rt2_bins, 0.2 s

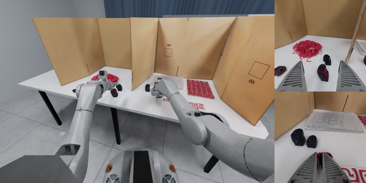R 558 -150 35, 76 -14 -64, -17 -98 0, 15. L 521 238 157, 91 2 -41, 2 -100 -1, 118. Base. Camera -238 26 576, 84 0 -55, 0 -100 0

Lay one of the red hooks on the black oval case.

0 127 128 142 126 127 128 219 128 128 128 128 128 128 2 128 128 128
